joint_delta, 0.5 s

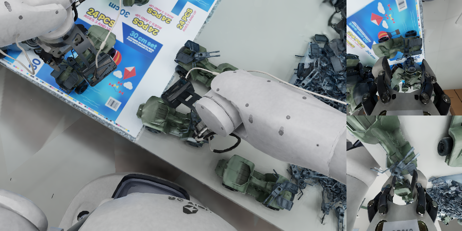R joints 42 -91 -47 -106 49 5 49, 317 -14 85, 0 0 -100, 89 -46 0, 41. L joints -57 -42 75 -111 61 -56 2, 359 338 139, 0 0 -100, -89 46 0, 80. Camera 136 71 857, 23 0 -97, 33 -94 8

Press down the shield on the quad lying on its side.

R536515520503515486542499 L500500500500500500500498
